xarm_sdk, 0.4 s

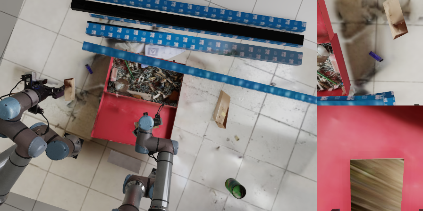R 330 -111 90, -8 -1 -100, -85 -53 7, 88. L 366 381 420, 48 -1 -88, -1 100 -2, 88. Camera 414 -140 1511, 4 1 -100, 37 -93 1
right.set_servo_cartesian([329.6, -111.0, 89.9, 175.7, 1.9, -58.1])
right.set_gripper_position(850)
left.set_servo_cartesian([366.1, 381.2, 420.2, -178.7, 28.8, -178.5])
left.set_gripper_position(850)

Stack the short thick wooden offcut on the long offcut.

right.set_servo_cartesian([327.4, -108.3, 80.4, 175.5, 2.0, -58.5])
